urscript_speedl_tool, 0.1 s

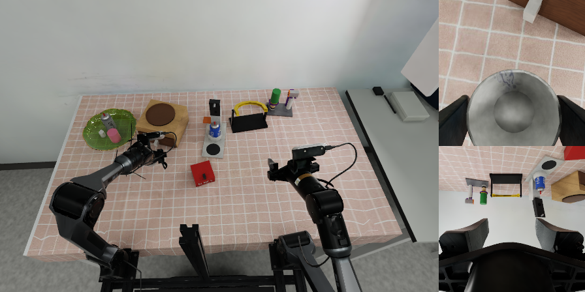R 195 640 375, -17 55 82, -98 0 -20, 71. L -279 863 509, -12 90 43, 98 3 21, 70. Camera 950, 0 83 55, 100 0 0

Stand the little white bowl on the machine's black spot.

speedl(in_tool([0.000, 0.000, 0.000, 0.00, 0.00, 0.00]), a=5) # right
rq_move(73) # right
speedl(in_tool([0.063, 0.261, -0.035, -0.51, 0.11, 0.93]), a=5) # left
rq_move(111) # left
